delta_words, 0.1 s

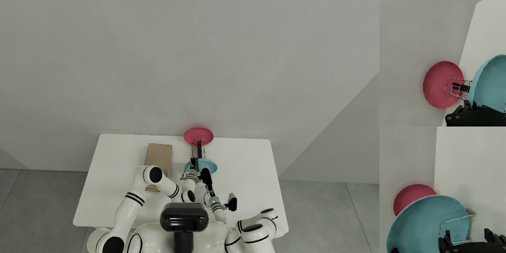R 124 1222 448, -18 45 87, 10 89 -44, 66. L 59 1100 534, 18 53 82, 28 78 -57, 4. Camera 1300, 2 82 57, 100 -2 0

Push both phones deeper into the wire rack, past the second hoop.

R right 0 tipaway 0 open 1 L down 10 away 4 tipnear 2 close 4
